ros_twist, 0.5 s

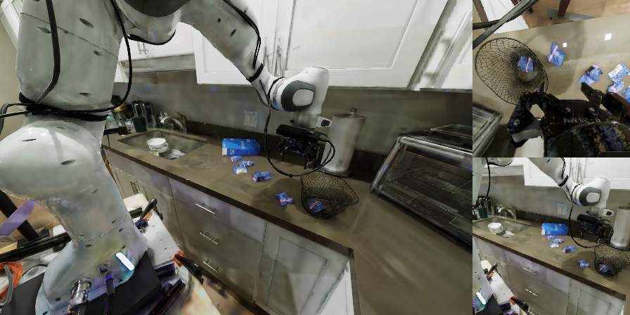R 604 -207 146, 0 2 -100, -11 99 2, 88. Camera 50 -420 448, 63 63 -45, 71 -71 1

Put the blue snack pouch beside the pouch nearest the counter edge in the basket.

twist: {linear: {x: -0.014, y: 0.267, z: -0.069}, angular: {x: 0.00, y: 0.01, z: 0.78}}
gripper: {position: 0.088}
